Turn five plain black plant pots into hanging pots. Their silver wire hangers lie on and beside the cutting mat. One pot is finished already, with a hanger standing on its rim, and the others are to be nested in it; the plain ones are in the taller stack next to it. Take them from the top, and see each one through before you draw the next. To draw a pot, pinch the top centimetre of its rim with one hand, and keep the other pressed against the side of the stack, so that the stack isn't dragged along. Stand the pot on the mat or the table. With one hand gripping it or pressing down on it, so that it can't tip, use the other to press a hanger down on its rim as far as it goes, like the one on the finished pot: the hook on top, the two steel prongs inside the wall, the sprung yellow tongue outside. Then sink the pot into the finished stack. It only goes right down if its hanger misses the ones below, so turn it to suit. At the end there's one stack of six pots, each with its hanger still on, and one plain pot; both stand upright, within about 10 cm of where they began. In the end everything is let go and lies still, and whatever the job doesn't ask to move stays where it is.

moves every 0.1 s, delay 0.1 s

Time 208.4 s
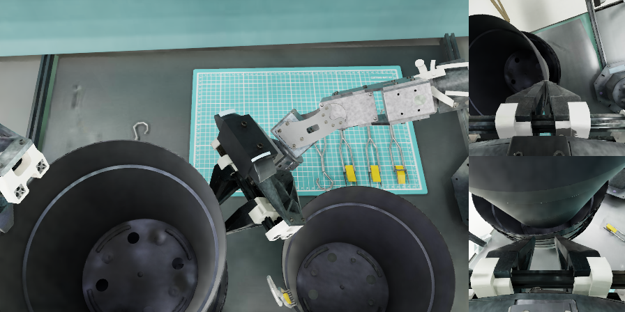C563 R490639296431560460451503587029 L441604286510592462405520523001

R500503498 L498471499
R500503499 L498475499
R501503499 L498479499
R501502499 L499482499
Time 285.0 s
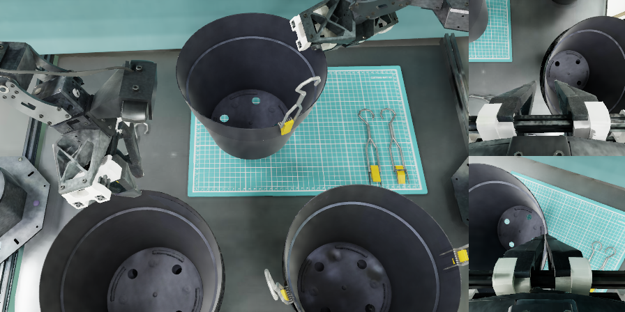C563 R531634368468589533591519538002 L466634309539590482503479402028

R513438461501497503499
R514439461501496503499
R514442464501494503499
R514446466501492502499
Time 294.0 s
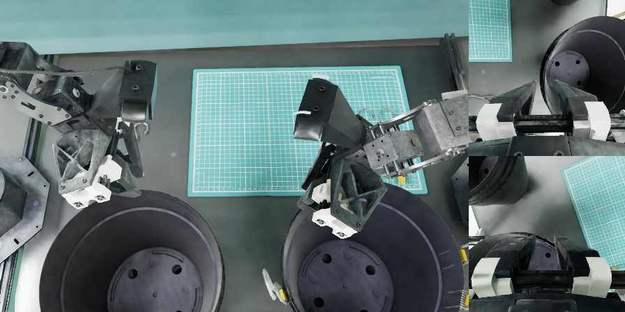C563 R521639305449586503532516593028 L466634309539590482503479402028

R476495493500495506500
R476495493500495507500
R477496493500495507500
R478495493500495507500
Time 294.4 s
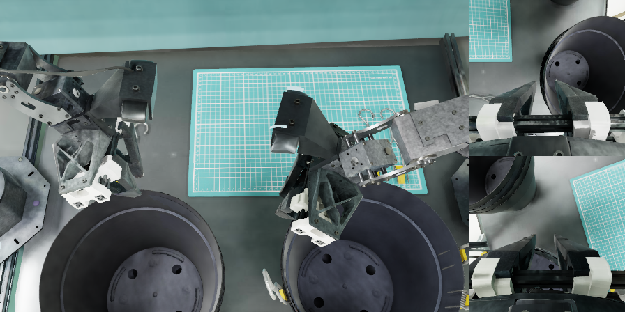C563 R515641304447585501527516595028 L466634309539590482503479402028

R479494493500495507500
R481494494500495507500
R481493494500495507500
R482494494500496507500
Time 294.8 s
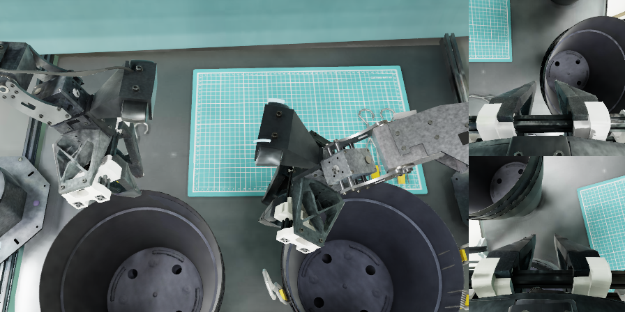C563 R508644302443582498520516597028 L466634309539590482503479402028

R483494493500496507500
R484493493500496507500
R484492493500495507500
R485493493500495507500
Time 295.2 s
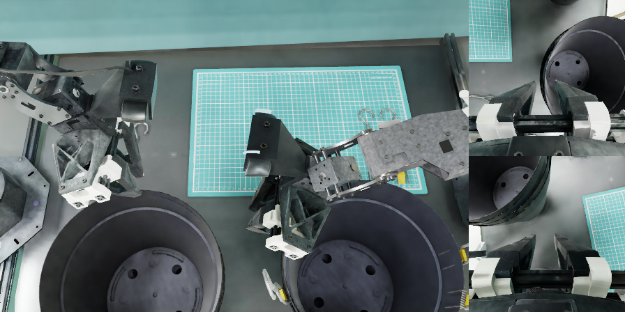C563 R504647301440580497515516598028 L466634309539590482503479402028

R489490496499497506500
R489490496499498506500
R489491496500497505500
R490490495500497505500
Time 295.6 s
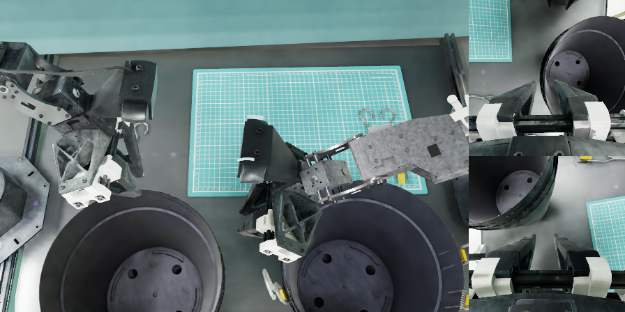C563 R501648300438578495512516598028 L466634309539590482503479402028

R490490495499497506500
R489489495499497506500
R491489496499498505500
R493489497500499505500
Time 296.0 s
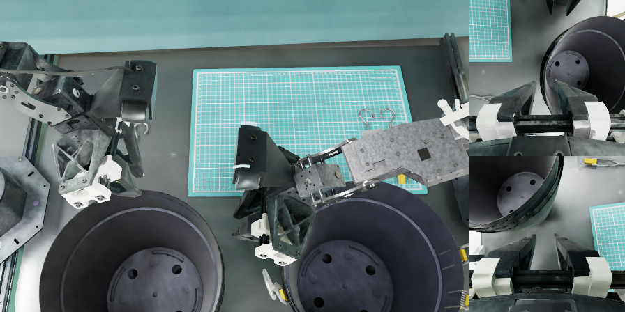C563 R499650299437577493508515599028 L466634309539590482503479402028

R493488496500499505500
R494487497499499504500
R495487495499499504500
R496486496499499504500
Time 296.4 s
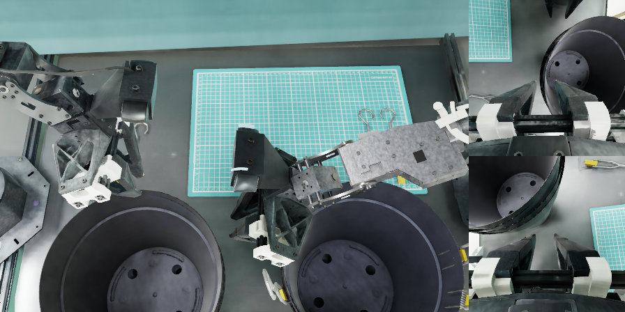C563 R498651299436576493507515599028 L466634309539590482503479402028

R496486496499499504500
R496486496499499504500
R496486497499499503500
R497487498499499503500
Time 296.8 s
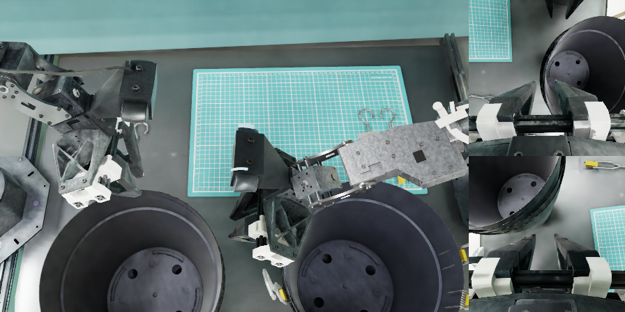C563 R498650299435576493507515599028 L466634309539590482503479402028

R498490498
R499492499
R499493499
R500496500
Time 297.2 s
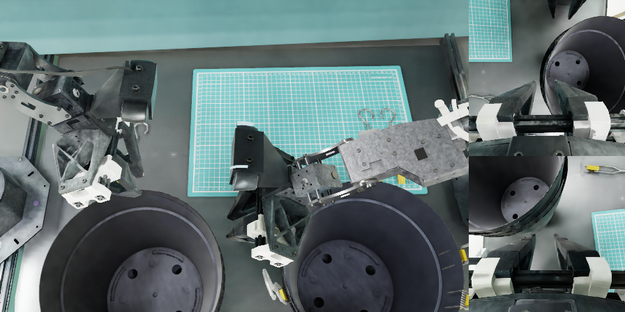C563 R497648298434575492506516599028 L466634309539590482503479402028

R500498500
hold
hold
hold
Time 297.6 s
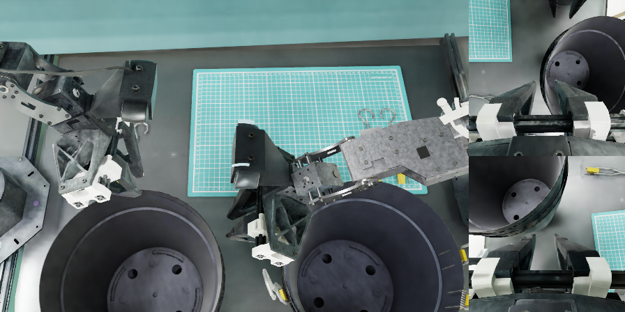C563 R497647298434574491505516599028 L466634309539590482503479402028

hold
L500504499501499500500
L500509499
L500514497502500501500
R500500499 L500517496
R497499498 L499515497
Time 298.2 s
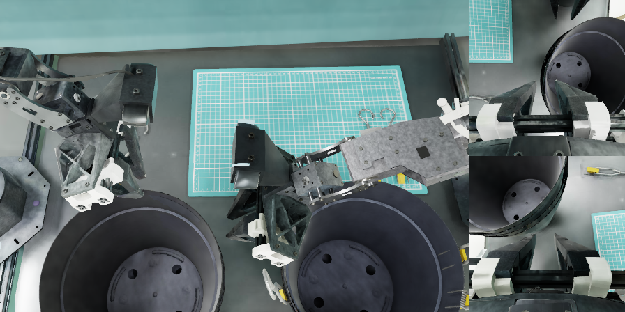C563 R497647298434574491505516599028 L466635308540590483504480402028

R494499496 L499512498
R492501494 L499509499
R490505493 L498508499
R491508491 L499508500
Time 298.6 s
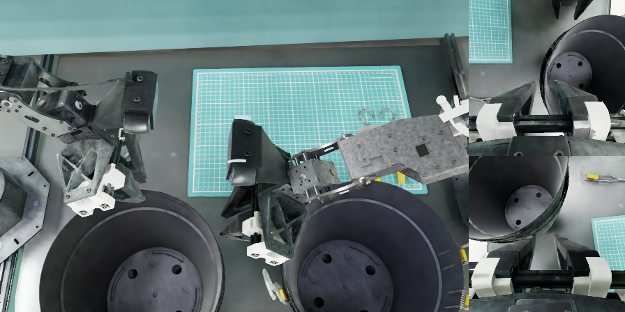C563 R495645298432573491505516599028 L466637308540590484503481402028

R493508490500500499500 L499507500
R496509493 L499506500
R498510495 L499502499
R499508496 L499502499
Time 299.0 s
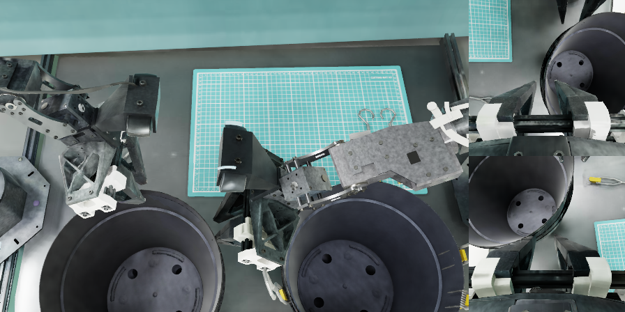C563 R492645296432573492505516599028 L466638308539591484504481402028

R499508497
R500508497 L500500500500500500472
R500506497 L500500500500500500472
R500505497 L500499500500500500486
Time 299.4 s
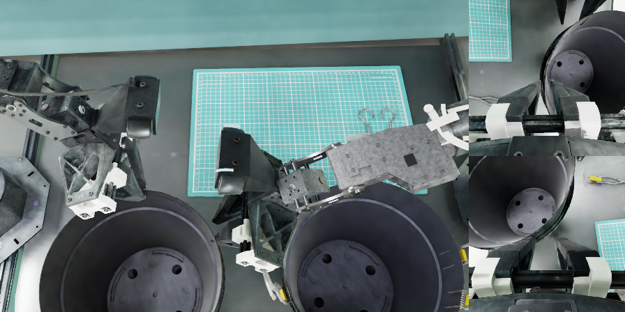C563 R492646296432573492506516599028 L466639308539591484503481402008

R500504497
R501504498
R501504498
R501504498 L500496500
R501504498 L501491500
R500504498 L501479500
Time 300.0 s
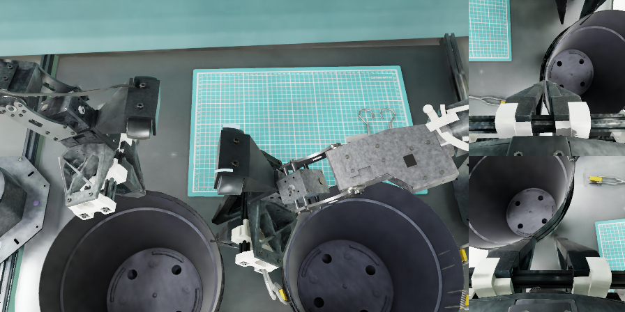C563 R492646296432573492506516598028 L466639308538591484503481402001

R501504498 L501468500
R501504498 L502459500
R501504498 L501454500
R501504498 L501458500
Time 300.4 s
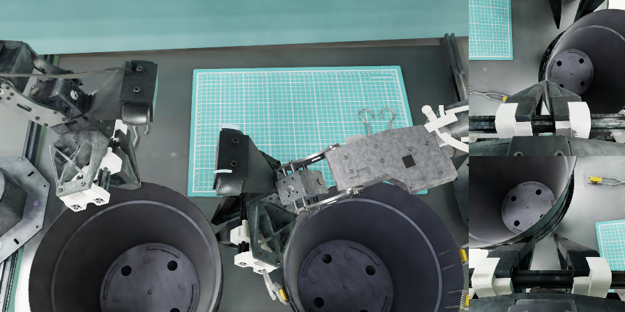C563 R491646296432573492506516598028 L466632308537592484504481402001

R501504498 L501457500
R501504498 L500455500
R501503498 L500453500
R501504498 L501466500
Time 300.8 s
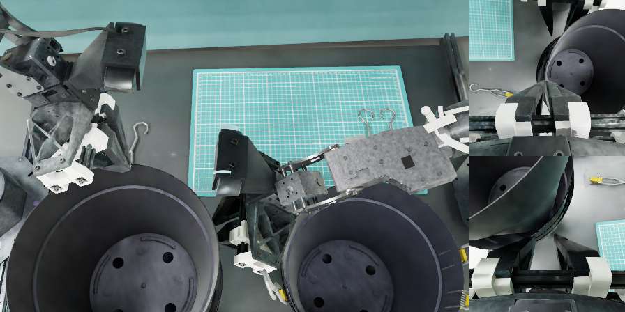C563 R491646296432573492506516599028 L466616308537591484503481402001

R501504498 L501470500
R501503498 L501471500
R501504499 L500471501
R501504498 L500475501
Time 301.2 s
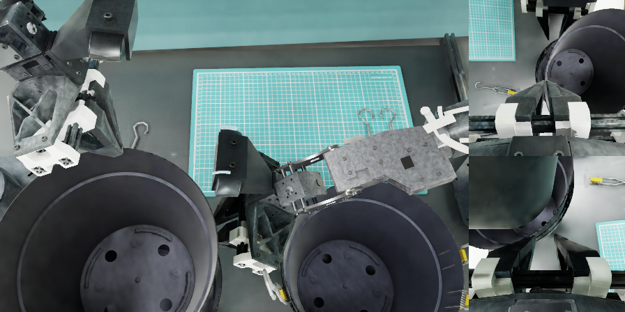C563 R491646295432573492506516599028 L466607308537591484503481402001

R501503499 L500479501
R501503498 L501482500
R501503498 L501487500
R502502498 L501489500
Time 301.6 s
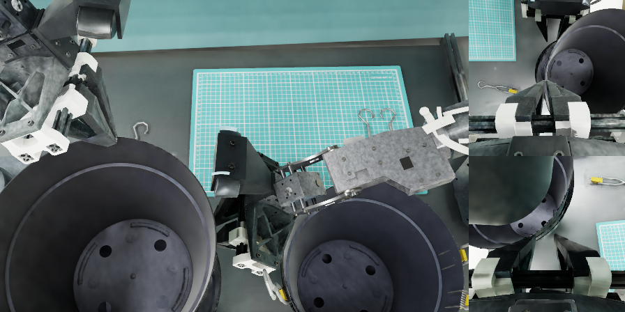C563 R491646295432573492506516599028 L466600308537591484503481402001

R502503498 L500488500
R502502498 L500487501
R501502499 L500487501
R501502499 L500488501
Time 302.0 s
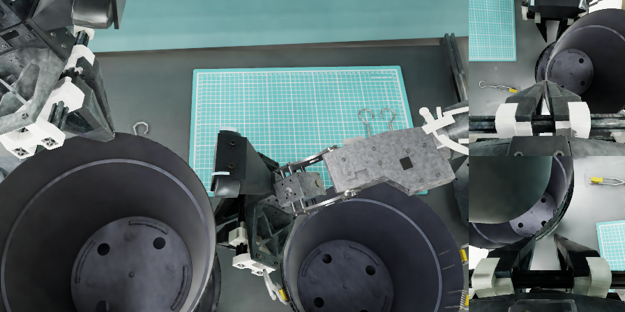C563 R491646295432573492506516599028 L466598308537591484503481402001

R501502499 L500491500
R501503499 L500494500
R501503499 L501495500
R501503499 L501495501
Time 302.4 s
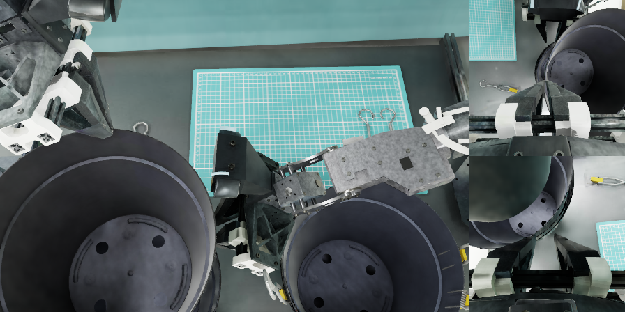C563 R491646295432573492506516599028 L466596308537591484503481402001

R501503499 L500495501
R501503499 L500497500
R501503499
R501503499
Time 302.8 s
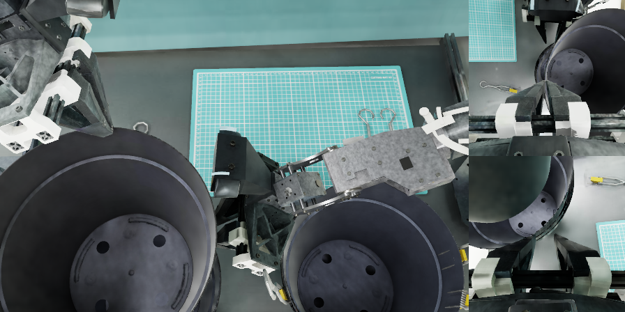C563 R491646295432573492506516599028 L466596308538591484503481402001

R501503499
R501503499
R501503499
R501503499
R501503499
R506502502 L500499502500498500500
R510502505 L501498505
R520502515496503498511 L505494517500493500500
R526495526493505499511 L509492529500489500500
R526488536491508500506 L512492538500486500500
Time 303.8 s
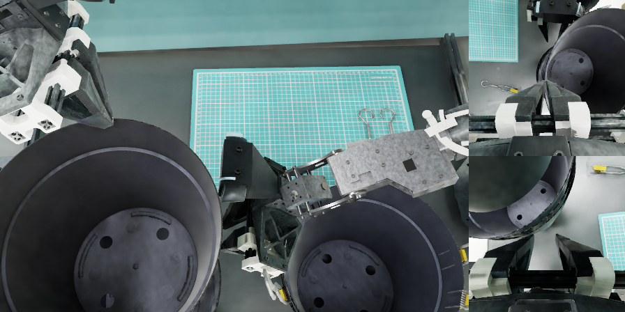C563 R494650295435575491506517598032 L467594309539591485506481402001

R525488539489509500500 L513493541500485500500
R526491537489509500500 L513494540500485500500
R527494535488510499500 L513497540499485500500
R528496533488510497500 L513500541499486501500
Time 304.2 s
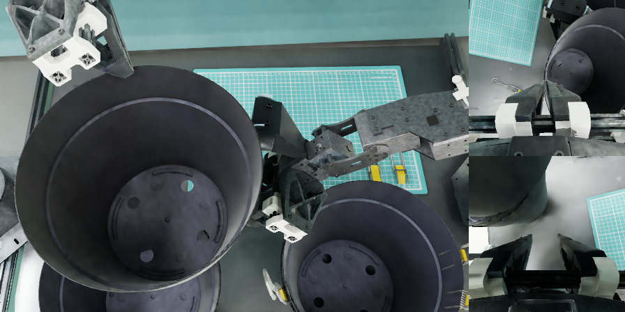C563 R504649306436576486515530594038 L471591325542591493525481405001

R527498530488509497500 L511502538500487501500
R527501528488509496500 L510506538500487500500
R528503527488510495500 L511509538500487500500
R526504524490509495500 L510509534500488499500
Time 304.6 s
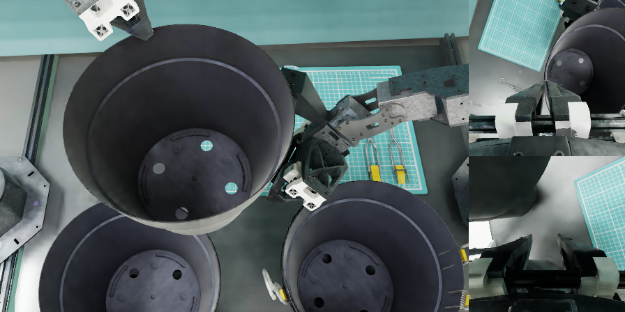C563 R513650314440578481526541587038 L475592338542591499540480411001

R526505523490508494500 L509513533500489500500
R528507523489508493500 L510516534500490499500
R521505518492506495500 L507514526500492500500
R522507516491507494500 L506518527500492500500
